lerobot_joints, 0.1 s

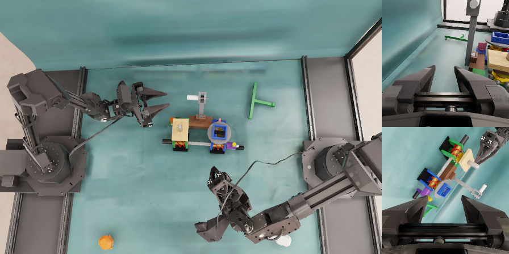R joints 31 11 15 -49 77 4, -53 -75 175, 68 31 -66, 43 56 71, 58. L joints 43 23 55 29 -74 -5, 217 99 88, 27 -96 -9, -96 -27 1, 33. Camera -159 -6 1039, 28 2 -96, 1 -100 -1
{"right_j1.pos": 30.7, "right_j2.pos": 10.9, "right_j3.pos": 14.9, "right_j4.pos": -48.9, "right_j5.pos": 77.3, "right_j6.pos": 3.6, "right_grip.pos": 84, "left_j1.pos": 43.0, "left_j2.pos": 22.6, "left_j3.pos": 54.8, "left_j4.pos": 28.7, "left_j5.pos": -74.3, "left_j6.pos": -5.5, "left_grip.pos": 47}

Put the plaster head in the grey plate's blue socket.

{"right_j1.pos": 42.9, "right_j2.pos": 5.3, "right_j3.pos": 22.1, "right_j4.pos": -50.3, "right_j5.pos": 77.5, "right_j6.pos": 31.3, "right_grip.pos": 84, "left_j1.pos": 43.0, "left_j2.pos": 22.6, "left_j3.pos": 54.8, "left_j4.pos": 28.7, "left_j5.pos": -74.3, "left_j6.pos": -5.5, "left_grip.pos": 47}
